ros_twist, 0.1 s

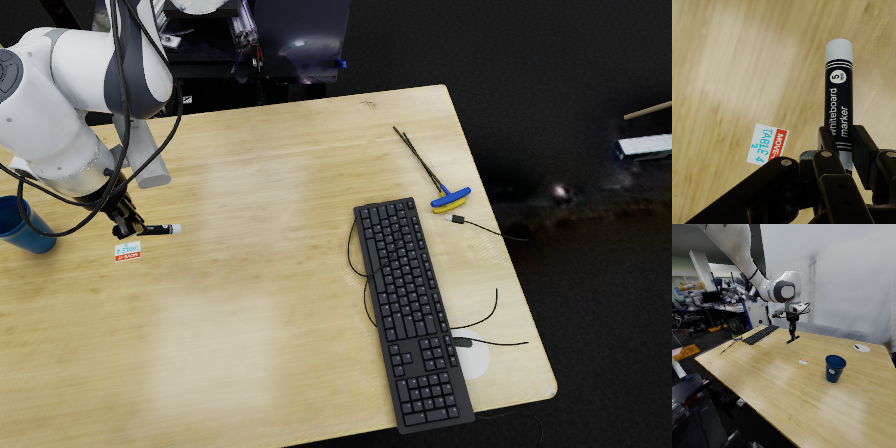R 651 -23 151, 0 4 -100, 89 46 2, 17. Camera 995 311 820, -45 1 -89, 2 100 1

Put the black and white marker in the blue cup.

twist: {linear: {x: -0.006, y: -0.128, z: 0.055}, angular: {x: -0.33, y: -0.16, z: -0.12}}
gripper: {position: 0.000}
